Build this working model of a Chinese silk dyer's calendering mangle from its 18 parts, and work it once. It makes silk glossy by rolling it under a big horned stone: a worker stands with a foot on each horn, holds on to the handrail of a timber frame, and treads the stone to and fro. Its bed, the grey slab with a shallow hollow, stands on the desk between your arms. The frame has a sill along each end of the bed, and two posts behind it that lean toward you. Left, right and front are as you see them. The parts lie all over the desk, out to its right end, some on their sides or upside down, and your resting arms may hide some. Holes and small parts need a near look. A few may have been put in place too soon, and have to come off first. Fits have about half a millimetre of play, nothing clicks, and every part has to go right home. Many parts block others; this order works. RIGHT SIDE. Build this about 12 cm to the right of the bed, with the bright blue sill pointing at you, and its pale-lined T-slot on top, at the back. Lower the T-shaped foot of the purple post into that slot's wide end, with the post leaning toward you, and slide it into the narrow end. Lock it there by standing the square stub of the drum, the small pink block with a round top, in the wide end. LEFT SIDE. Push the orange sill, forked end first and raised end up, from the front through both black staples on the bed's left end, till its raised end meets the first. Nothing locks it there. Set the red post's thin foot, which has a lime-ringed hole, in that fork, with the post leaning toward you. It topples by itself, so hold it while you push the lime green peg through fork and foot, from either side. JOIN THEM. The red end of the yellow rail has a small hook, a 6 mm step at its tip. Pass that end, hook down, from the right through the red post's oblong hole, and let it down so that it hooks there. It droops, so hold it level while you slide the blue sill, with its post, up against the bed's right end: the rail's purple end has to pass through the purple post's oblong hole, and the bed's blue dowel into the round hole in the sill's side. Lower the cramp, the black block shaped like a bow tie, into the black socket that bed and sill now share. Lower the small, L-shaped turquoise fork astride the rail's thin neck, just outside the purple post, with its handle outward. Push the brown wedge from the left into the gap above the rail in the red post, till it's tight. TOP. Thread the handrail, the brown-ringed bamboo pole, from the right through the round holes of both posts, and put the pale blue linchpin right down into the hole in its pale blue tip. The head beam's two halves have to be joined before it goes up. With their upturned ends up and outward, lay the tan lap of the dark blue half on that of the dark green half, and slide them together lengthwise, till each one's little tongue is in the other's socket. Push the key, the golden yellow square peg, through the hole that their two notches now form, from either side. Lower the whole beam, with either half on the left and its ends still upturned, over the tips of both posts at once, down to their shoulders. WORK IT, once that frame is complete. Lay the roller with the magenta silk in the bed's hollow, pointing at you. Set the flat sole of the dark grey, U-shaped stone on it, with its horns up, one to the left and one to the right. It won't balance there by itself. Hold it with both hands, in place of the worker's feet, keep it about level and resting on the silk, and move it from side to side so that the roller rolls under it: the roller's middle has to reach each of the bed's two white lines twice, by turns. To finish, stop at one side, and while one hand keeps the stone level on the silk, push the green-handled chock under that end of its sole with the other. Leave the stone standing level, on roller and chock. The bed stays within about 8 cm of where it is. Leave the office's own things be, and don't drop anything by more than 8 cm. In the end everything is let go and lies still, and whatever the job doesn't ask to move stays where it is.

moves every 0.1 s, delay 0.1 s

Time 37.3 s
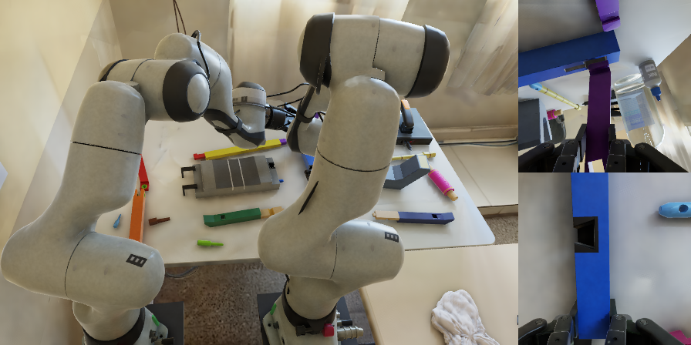C548 R568728441499600500598501521031e548569377 L560700491588538528481475595026e460602392

L501508500
L500511499
L500514499
L500516499
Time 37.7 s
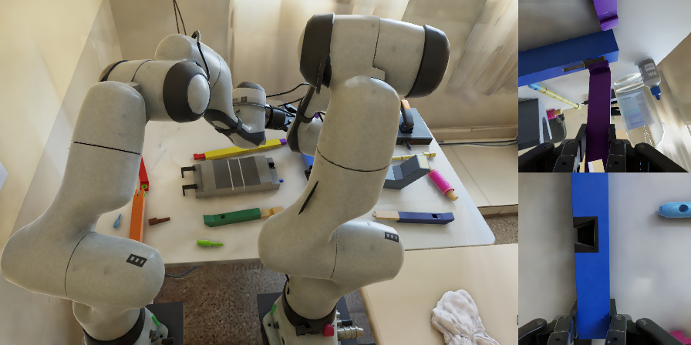C548 R568728441499600500598501521031e548569377 L560700491589537527482474595026e460603393

L500516499
L500516498
L500516498
L500500500500500500490
